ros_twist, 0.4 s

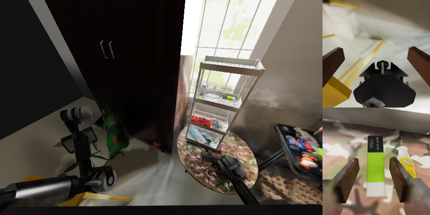R 604 -403 33, 66 -19 -73, -28 -96 0, 36. L 474 470 335, -10 1 -99, 66 -75 -8, 74. Base. Camera 131 0 966, 78 1 -63, 0 -100 -2

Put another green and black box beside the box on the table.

right_twist: {linear: {x: -0.007, y: 0.036, z: 0.210}, angular: {x: 0.00, y: 0.02, z: 0.07}}
right_gripper: {position: 0.036}
left_twist: {linear: {x: 0.000, y: 0.000, z: 0.000}, angular: {x: 0.00, y: 0.00, z: 0.00}}
left_gripper: {position: 0.074}
cmd_vel: {linear: {x: 0.000, y: 0.000}, angular: {z: -0.002}}
